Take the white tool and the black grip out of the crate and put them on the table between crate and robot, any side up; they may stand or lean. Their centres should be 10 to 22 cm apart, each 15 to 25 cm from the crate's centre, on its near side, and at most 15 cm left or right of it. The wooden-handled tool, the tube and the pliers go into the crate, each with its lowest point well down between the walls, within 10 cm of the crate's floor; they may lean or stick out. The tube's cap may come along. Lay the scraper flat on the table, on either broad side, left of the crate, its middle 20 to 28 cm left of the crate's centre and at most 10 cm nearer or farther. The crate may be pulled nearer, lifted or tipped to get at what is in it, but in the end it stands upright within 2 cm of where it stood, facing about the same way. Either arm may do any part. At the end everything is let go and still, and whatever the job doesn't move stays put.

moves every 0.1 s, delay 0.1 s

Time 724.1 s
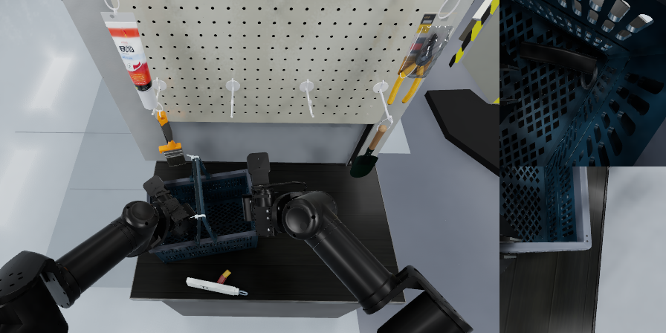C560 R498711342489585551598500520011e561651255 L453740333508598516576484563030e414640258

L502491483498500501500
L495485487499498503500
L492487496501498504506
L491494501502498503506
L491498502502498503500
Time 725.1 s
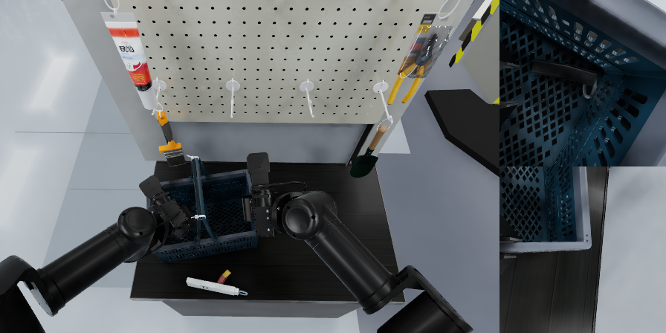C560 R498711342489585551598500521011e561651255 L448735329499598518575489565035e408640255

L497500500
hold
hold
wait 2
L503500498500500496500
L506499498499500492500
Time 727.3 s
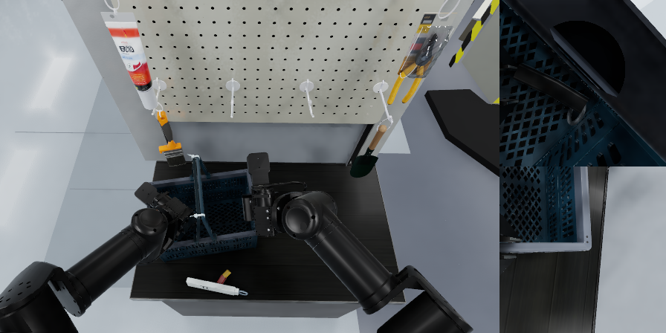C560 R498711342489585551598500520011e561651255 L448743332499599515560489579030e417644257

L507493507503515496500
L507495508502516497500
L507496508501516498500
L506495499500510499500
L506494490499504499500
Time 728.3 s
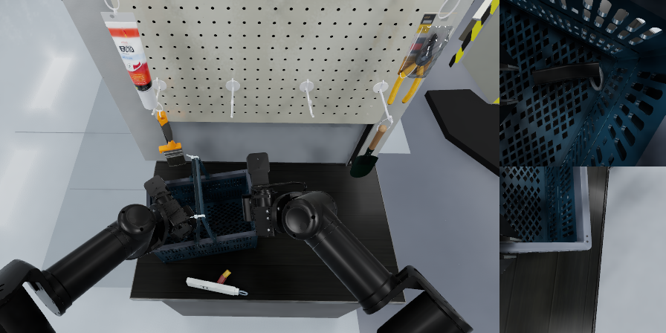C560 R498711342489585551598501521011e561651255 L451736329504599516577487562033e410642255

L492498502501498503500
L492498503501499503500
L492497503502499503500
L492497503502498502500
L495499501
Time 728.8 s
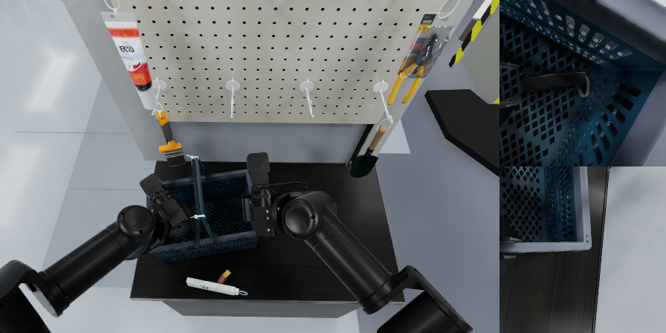C560 R498711342489585551598501521011e561651255 L448735331499598518576489564035e409642255

L497500499
hold
hold
hold
hold
hold
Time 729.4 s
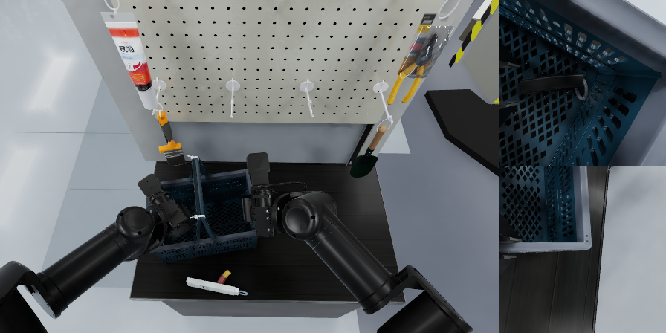C560 R498711342489585551598501521011e561651255 L447735330499598518576489564035e409642255

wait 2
L496506508500497502500
L492512515499494504500
L495513514500495503500
L499512510
L499512505
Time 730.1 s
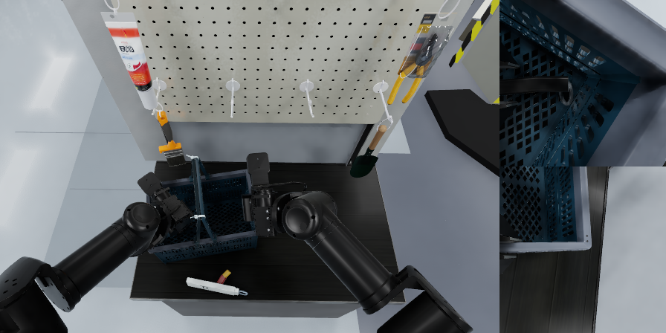C560 R498711342489585551598501521011e561651255 L444740335494598518572492569035e415642257

L500511503
L501506502500500501464
L502502501500500500464
L502499501500500500475
L501499501500500500480
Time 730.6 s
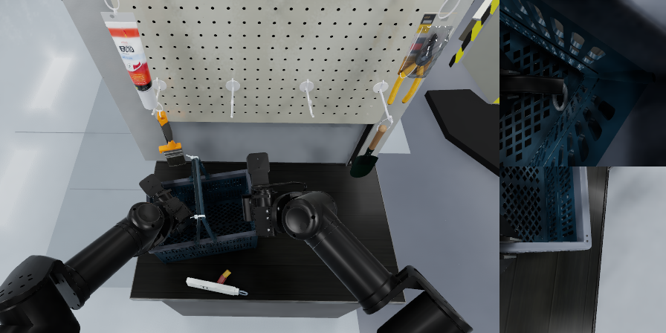C560 R498711342489585551598501521011e561651255 L444743335493598518572492569020e418642259

L501499501500500500480
L502499501500500500480
L501494500
L501488500
L498473498504500499490
L495461495508500499490
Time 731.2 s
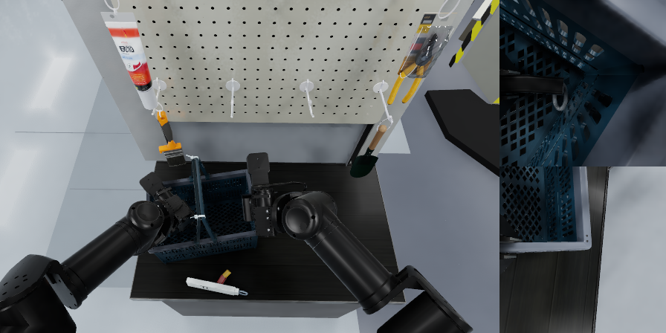C560 R498711342489585551598501521011e561651255 L445737335493598520572491569020e413641256

L493452490512501500490
L494447487513502500490
L495445485512507503490
L494445486512511506490e465489475
L496444487513513508490e469487477
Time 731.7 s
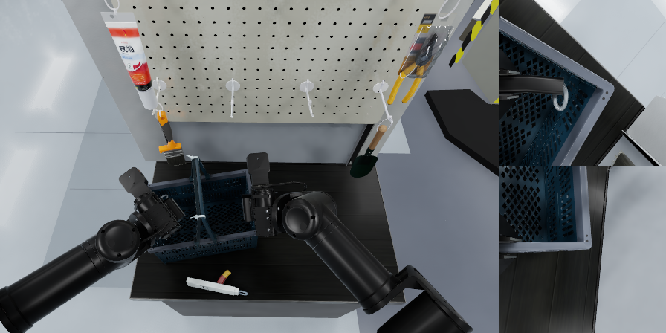C560 R498711342489585551598501521011e561651255 L442710331491591541578481559020e393637245

L496445485512513508490
L498467490507508504490
L498489497502503501490
hold
hold
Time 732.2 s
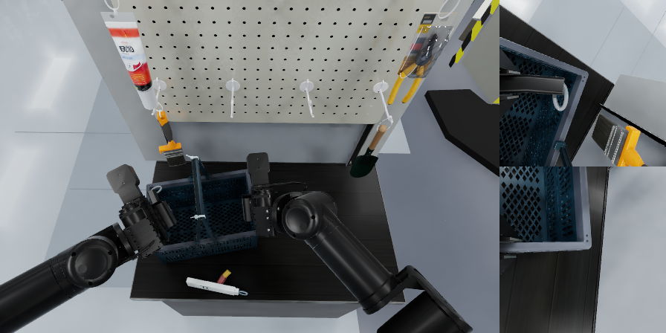C560 R498711342489585551598501521011e562651255 L441696327491585552586481547020e385633240

hold
hold
R503500501 L505500490499503501490
R507500502 L510500479497506502490
R516500504500499500491 L515502469495509503490
R523500507500498500491 L516502466494511504490
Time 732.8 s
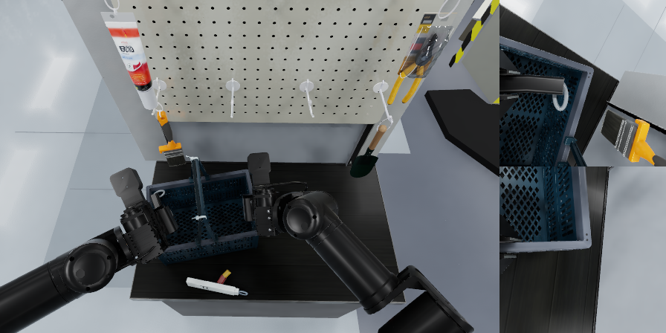C560 R499711342487585550598502522010e564650255 L444696321493587550590484542020e384632239

R524500508500498499491 L514502471495509503490
R528499510500498498491e520489506 L514501471496509503490
R531499511501497498491e523488506 L515501468495510503490
R531500511501498498491 L514502470496509503490
R531499510501498499491 L514501471496509503490
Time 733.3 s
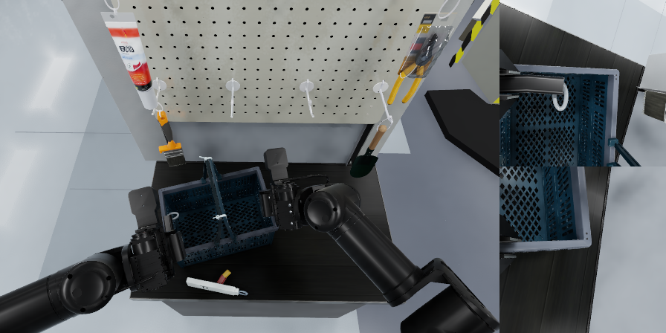C560 R511711346484585550596502527010e572646257 L451696306496590544596492527020e382631237

R531499510500497499491 L516501467495510503490
R530499510501498498491 L514501471495509502490
R530499511501498498491 L516504473495509503490
R530500511501497499491 L520506472495511504490
R530499510501498498491 L522505475495511502490e508502511
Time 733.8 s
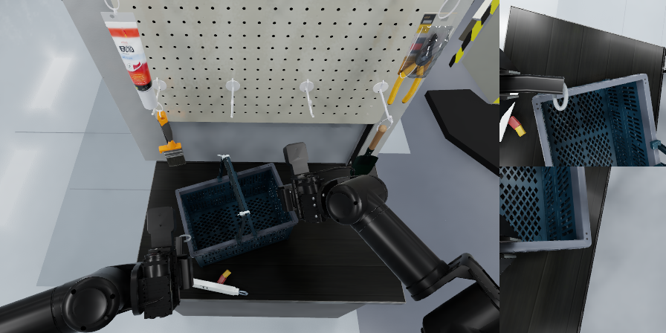C560 R522711349480585549594503534010e579642258 L459697292497593536599499511020e384632238

R526499508500498498491 L524509483496507500490e512504513
R522499507 L528513489497505500490
R524499508500498499491 L532516489496505499490
R519499507 L532519494496504499490
R514499505 L532521498497504499490
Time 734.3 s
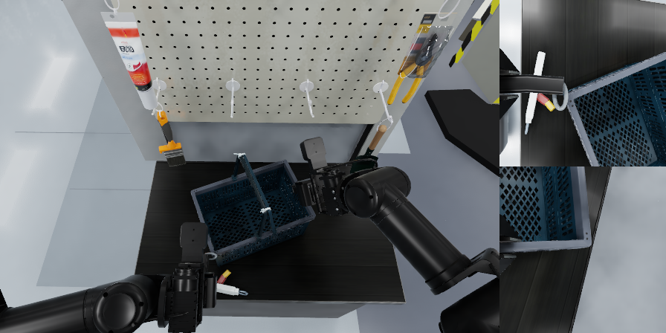C560 R532711352479586547593502537010e583639259 L472704286501595530600499501020e391637244

R509499504501500499491 L533521500497504499490
R507499503 L520513500498502499490e516503514
R505499503 L521513500498502499490e516501514
R504499503 L525517501498503499490
R504499502 L533520500497504499490
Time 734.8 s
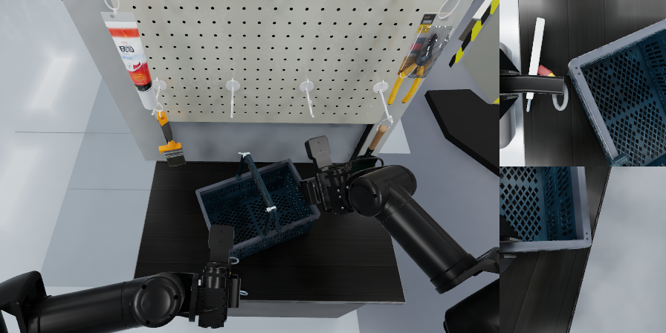C560 R533711353479585547593502538010e584638259 L486712286505596526600496496020e402641249

R504499502 L520513500498503500490
R504499502 L521513500498502499490
R503499502 L525518501497503499490
R502499502 L532521499497504499490e530504512
R502500501 L520513500
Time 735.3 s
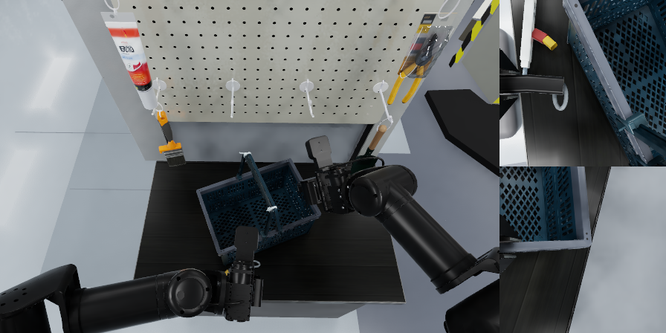C560 R534711353479585548593501537010e585638259 L498721287508598521599494491020e413645253

L516516501499502500490
L519524503498502499490
L523528502498502499490
L514517501
L507517499
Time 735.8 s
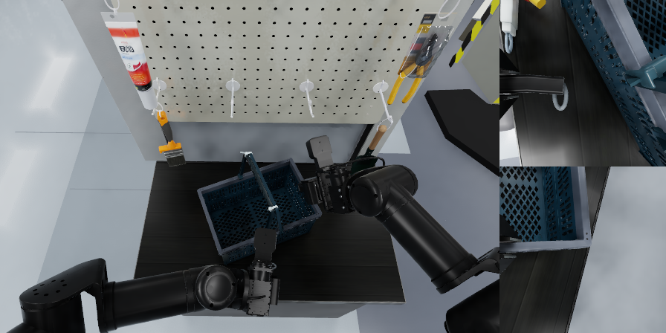C560 R534711353480585548593501537010e585638259 L507730288510598519599492489020e424647256

L505520500
L504521499
L504517499
L503514499
L503511499
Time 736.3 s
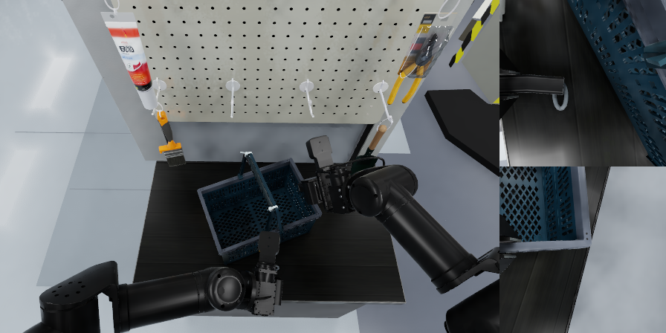C560 R534711353480585548593501537010e585638259 L509738289510598519599492489020e429648256

L502509499
L502508498
L501508498
L501509498
L501508498
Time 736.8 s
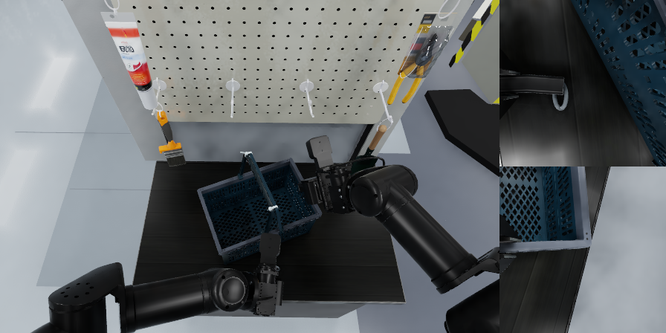C560 R534711353480585548593501537010e585638259 L509742290510598519599492489020e431649255

L501505497
L501502498
R499500500500500500538 L501501498500501500515
R499500500500500500538 L501501498500501500515
R498499500500499500531 L501501499500500500512
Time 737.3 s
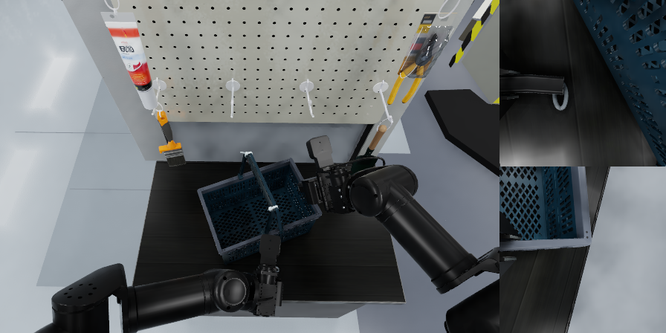C560 R535711353481585548593500537034e585638259 L509743289510598518599492489029e432649255

R498499500500499501512 L501501499500500500505
R498499500
hold
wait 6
R502488493500501500500 L499485498
R505476486 L498471497
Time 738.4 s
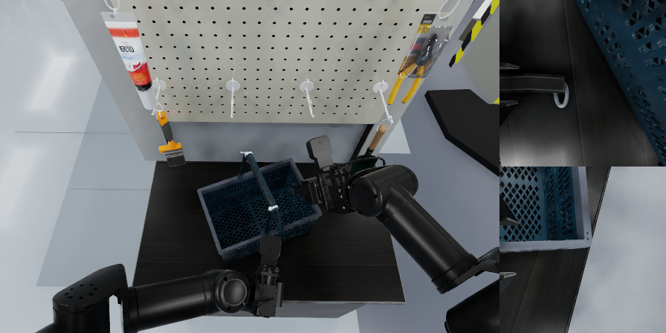C560 R534709352480585548593501537046e587638258 L509742288509598518599493489033e430648255

R512462483501505500500 L494455502
R516455481502509500500 L489445507502499500500
R518451485505513501500 L482443516508499500500
R520451489507516501500 L478446521512498500500
R521451491507518501500 L472450525513497501500
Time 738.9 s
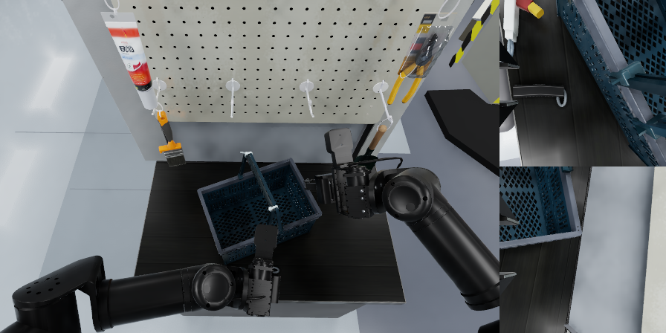C560 R542686345489582556598500519046e595638250 L502718291508596526599495490033e418644257

R521450492507517501500 L471451527513497500500
R521449494507516501500e504506488 L470452528514497500500
R520448496507516501500e503503493 L469452528514497501500
R518447498510509502508 L470452527513497501500
R517447499513502500508 L470451528513497501500
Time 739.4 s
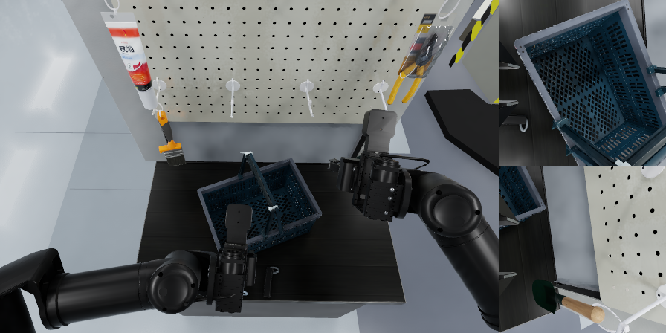C560 R552660343504573568600501493048e601638243 L488695304505588547600498494033e403635256

R521446501514500499515 L470450528513497501500
R519446501514499499511 L471449527514497501500
R521445502514499498514 L472448527514497501500
R520445503513499498509 L473449526513498501500
R520445503513499499514 L474447526513499500509
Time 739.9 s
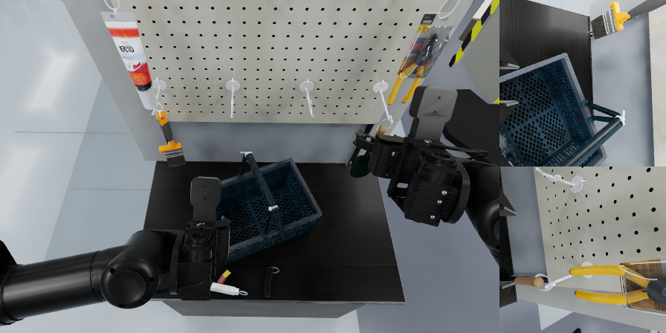C560 R562632344504555583600501495067e609631239 L474672316501575566600500498033e392625255

R519443503514498499510e517479492 L475446526512499500509
R520443503514498498514e516479492 L476445526512500500514e480469497
R521444503513499498510 L477445526513500500510e481470496
R520443503514499499514 L476444525513500500514
R520442503514499499510 L478444524512500500510
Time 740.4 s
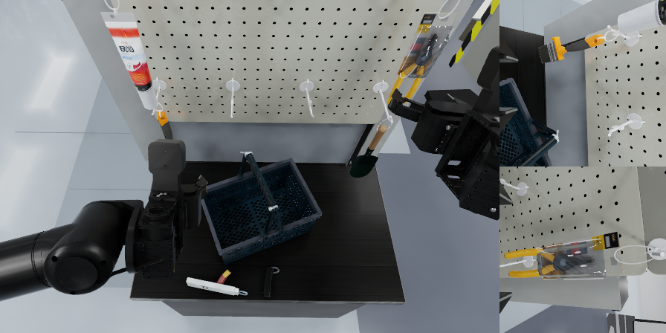C560 R570604346501534594600501499086e616623236 L463647328502561580600500498050e383613253

R513466502508500499507 L481451521510499500513
R506488501 L485458517509499500509
L486463515508500500506
L489475510506500500500
L489475511505499500508
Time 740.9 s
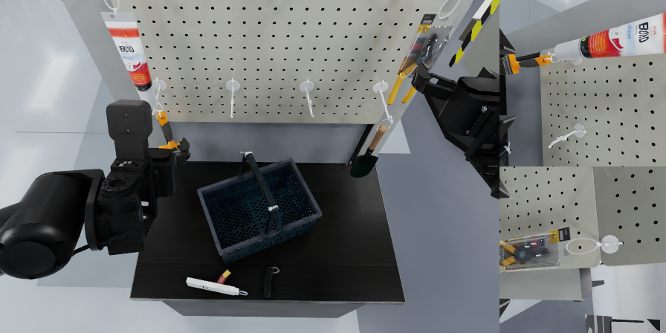C560 R573595346501527596600500499092e617620235 L456628336501549587600500498063e379605251

L488470512506500500508
L485462515508500500506
L488474511506499500500
L489474511506499500508
L488470512506500500508
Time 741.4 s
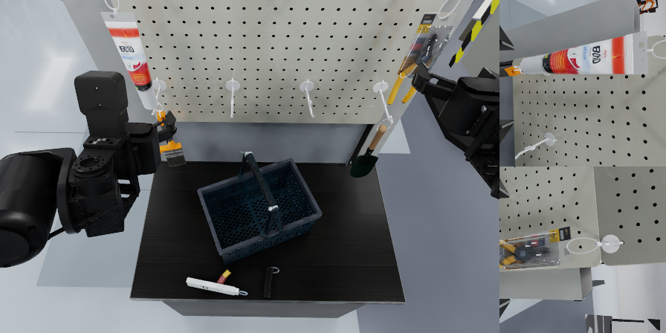C560 R573595346501527596600500499092e617620235 L452616341502541591600500498072e377601249

L485465514507499500506
L489474510506499500500
L491479508505500501508
L492481508504500501508
L491480508504499500506
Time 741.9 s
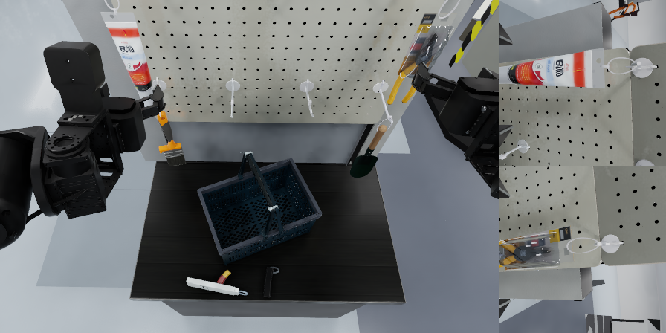C560 R573595346501527596600500499092e617620235 L447604347502532595600501498083e376598248

L493483506503499500500
L494486504503500500500
L495488504
L495490503
L495491503502499500500
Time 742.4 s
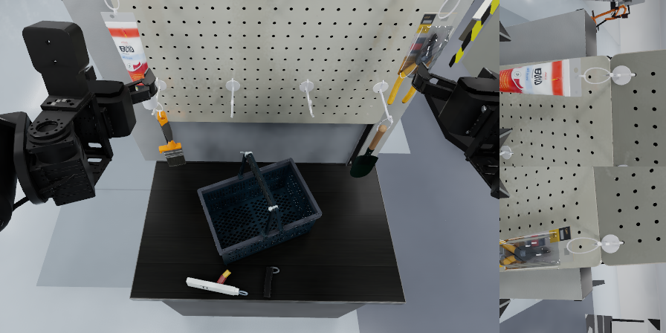C560 R573595346501527596600500499092e617620235 L445599349502529596600500498085e375597247

L496491503
L496491503502500500500
L497492502
L497495500
L498497500
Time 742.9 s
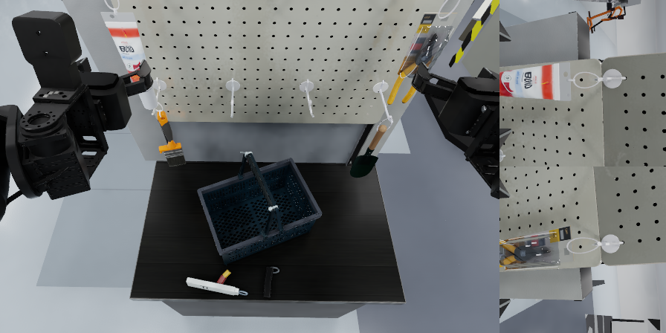C560 R573595346501527596600500499092e617620235 L444596350502527596600500498085e375596247

L499498500
L499498500
L499498500
L499498500
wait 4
R501502508 L500502508
R501504516 L500504516
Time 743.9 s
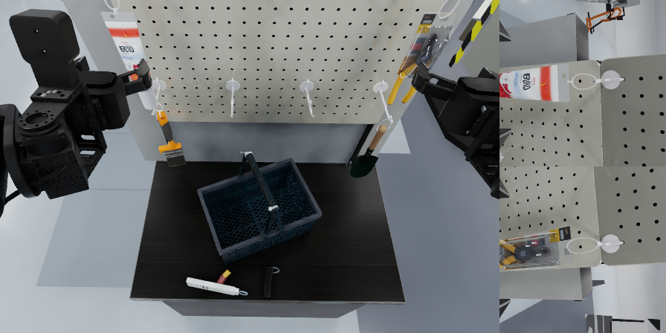C560 R574596347501527596600500499092e617620237 L443596351502526596600500498085e376596248

R500507525 L502508524
R500508530 L503511530
R499507527 L503511527
R499505522 L502509521
R499503517 L502507516
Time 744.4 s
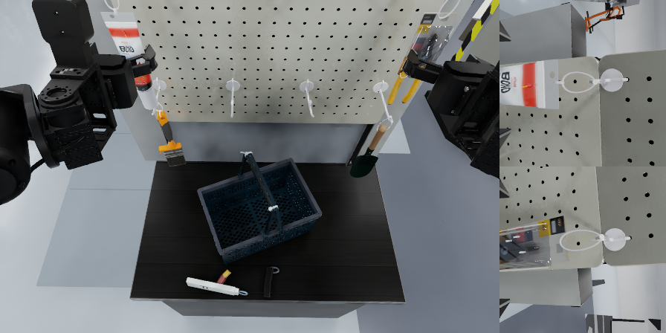C560 R574599360501527596600500499092e613621243 L444599363502526596600500498085e380598253

R499503515 L502506514
R499502508500499500460 L502504508500500500460
R499501502500499500460 L501503503500500500460
R500500500500500500460 L501502500500500500460
R500500500500500500460 L501502500500500500460
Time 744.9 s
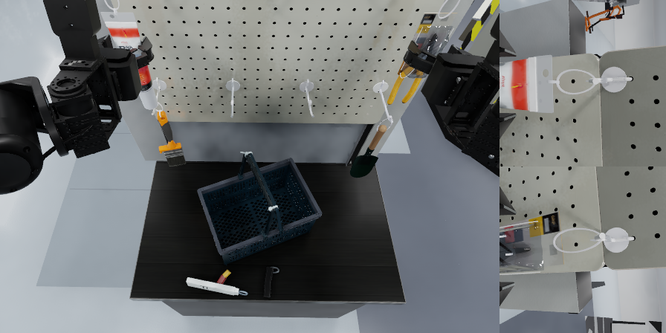C560 R574600363500527596600500500053e611622246 L444600367501526597600501498047e381598255

R500500500500500500460 L501502500500500500460
R500500500500500500460 L501502500500500500460
R500500500500500500460 L501502500499500500460
R500500500500500500460 L501502500
R500496499 L501498499
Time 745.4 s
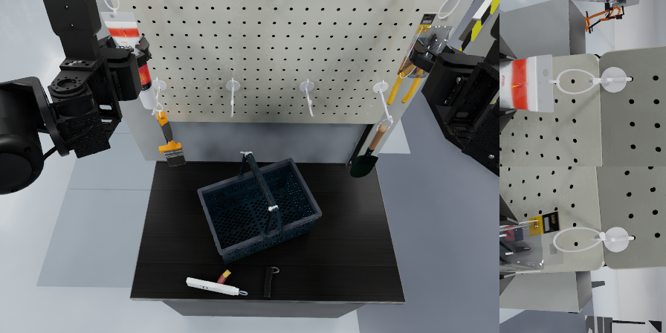C560 R574600363501527596600500499045e611621246 L444600367501526597600500499047e381598255

R500493499 L501494499
R500488496 L501490496
R501484494 L501486492
R502484485 L500485483
R501487480 L498487479
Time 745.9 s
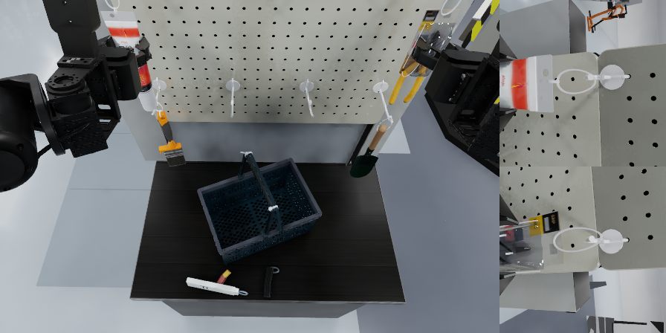C560 R574596360500528596600500500045e612620246 L444598363501528596600501498047e381597255

R501493483 L498491483
R501497486 L498493486
R501497486 L498495486
R501498487 L498495488e496504494
R501498490 L498496491e497505495
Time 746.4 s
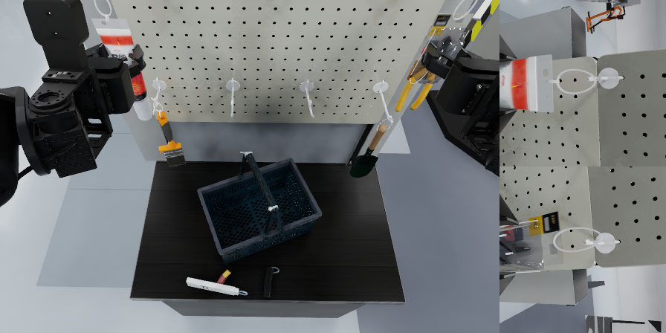C560 R574594353500527596600500500045e615619241 L444596356502527596600501498047e378596251

R501499492 L499497492
R500498492 L499497492
R500498492 L498496492
R500498492 L498495493
R501498494 L498496495
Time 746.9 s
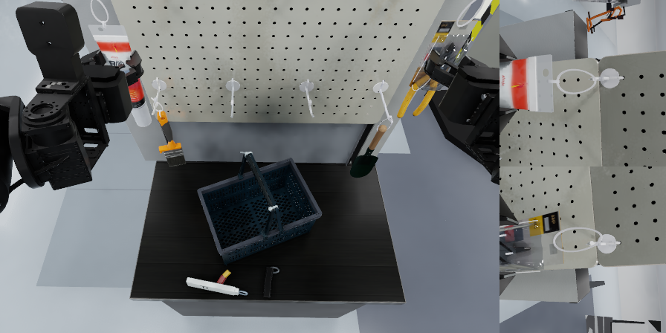C560 R574594349500527596600500500045e616619239 L444596352502527596600501498047e376597249

R501498497 L499496498
R501498499 L498497499
L498496500
L498496500
L499496500
L499497500
L499497500
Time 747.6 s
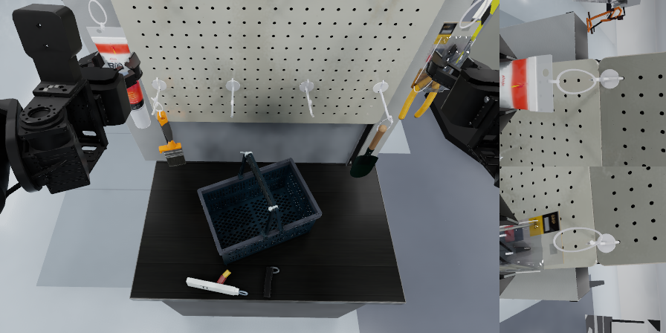C560 R574594348500527596600500500045e617619238 L444595351502527596600501498047e376597249

L499498500
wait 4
R491511500499498500490 L508511497
R482522499498496500490 L515522494499500500490
R475531498497495500490 L522534491496501500490
R475532498497495500490 L523534491496501500490
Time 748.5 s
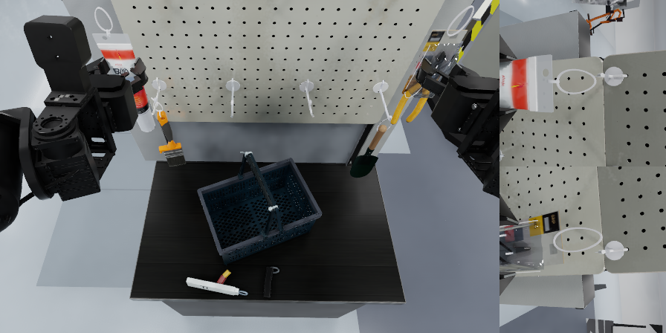C560 R569600348497529596600499503045e616622237 L448601349501528596600500499047e377600250

R474532498497494500490 L523533491496501500490
R483522499497496500490 L516524494497501500490
R483522499497496500490 L516524494497501500490
R480525499498496499490 L518527493
R474532498497494500490 L524535490496502501490
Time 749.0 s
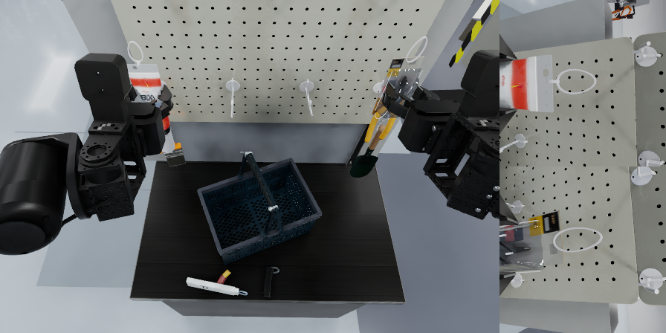C560 R559612347490532594599499510045e613627237 L456612346501531595600500499047e381605253

R481522498498496500490 L516525493496502500490
R483521498498497500490 L515523493
R479525499498496500490 L518526493498500500490
R474532498496494500490 L524536489496501501490
R482521498497496500490 L517524493497501500490
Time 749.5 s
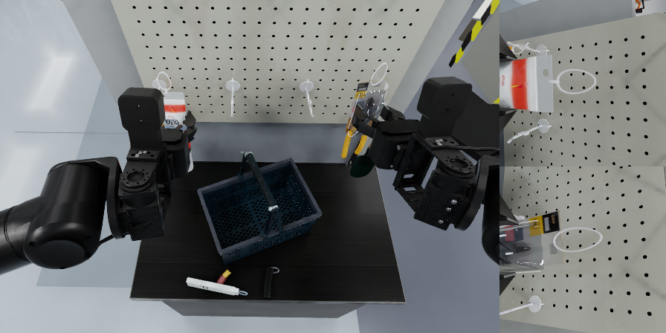C560 R549624346483536592598499518045e610632237 L465624343502534594600500498047e385611256

R484521499498496499490 L515524493497501500490
R480526499498495499490 L517527493497500500490
R475533497496495500490 L522535490496501500490
R483522498497497500490 L515524493497501500490
R483521499498496500490 L515524493497501501490
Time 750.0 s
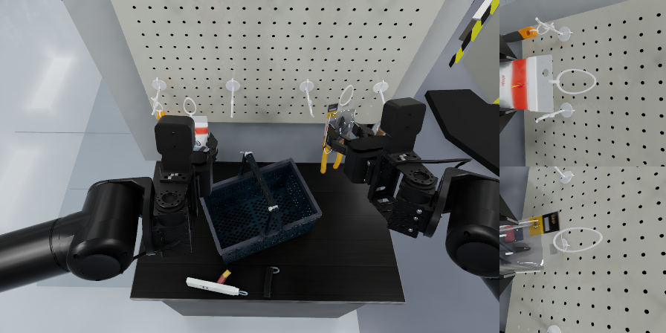C560 R540636345477540589597499525045e607636237 L472636340503539592600500497047e391618259

R480525499498495500490 L518527493497500501490
R474532497496495500490 L523534490496501500490e519524502
R483522498497497500490 L515524493e512519499
R483521499498496500490 L514525493497500500490
R480525500498495500490 L516527493497500500490
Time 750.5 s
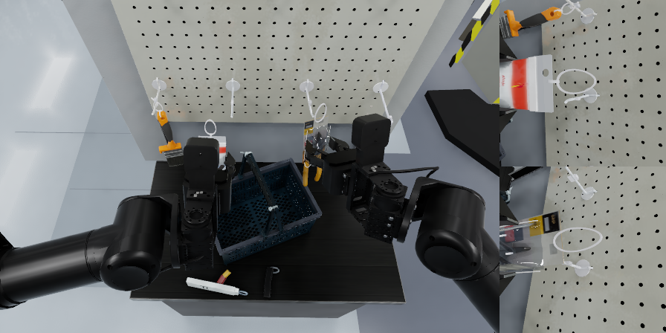C560 R531646345472542586595499532045e603640238 L479646337502541591600500498047e397626259

R474532497497494500490 L522534490496501500490
R483521498498497500490 L514524493
R486523499498498500490 L511526495
R485529500498497499490 L509531497498500500490
R481537498496495499490 L512541495496501501490
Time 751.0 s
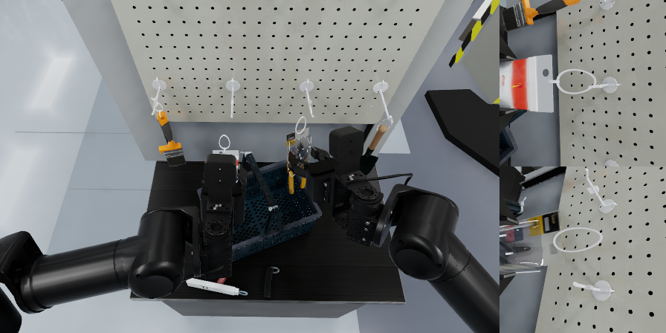C560 R522659345466545583593500538045e599644238 L486659335502544590600500498047e403632259

R487524499497497500490 L508527496497501501490
R494524502e490509498 L504527499e507515491
R496530504499500499490 L502532504498501500490e507517489
R495541502496500499490 L500542503496500500490
R495527501 L500527502497500500490
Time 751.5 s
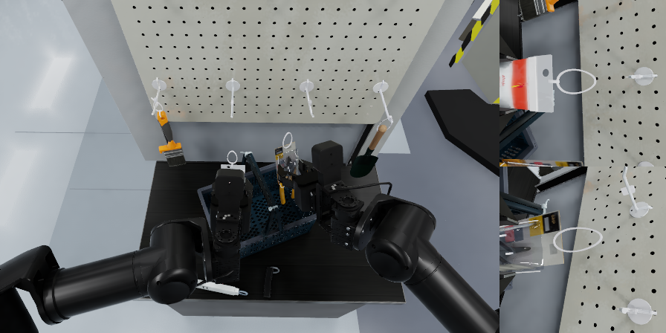C560 R519674346465548580592500540045e594648238 L487674336503547588600500497047e406638256

R496526504497500499490 L500525505496500500490
R495531508496500498490 L500530509495500500490
R493537510494500498490 L498536512494500501490
R495522507496499499490 L500524507496500501490
R495522509497499499490 L500524508496500501490
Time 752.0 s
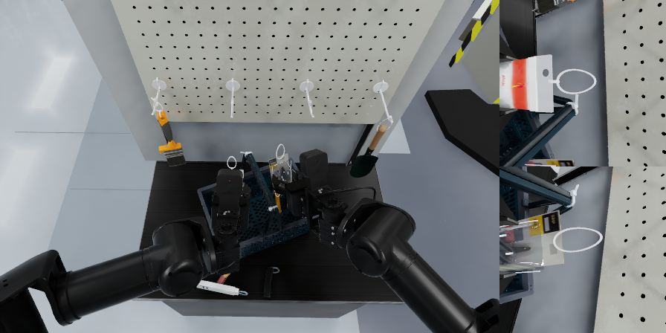C560 R517688349466555576592501540045e589650240 L486687341502553585600500498047e410641256

R495528512496500498490 L501530510495501500490
R493535512494500497490 L498535513494501500490
R494521509496500498490 L499524508495500501490
R495518508497500498490 L499520506496500501490e510507498
R495519508497499499490 L501519506e510507498
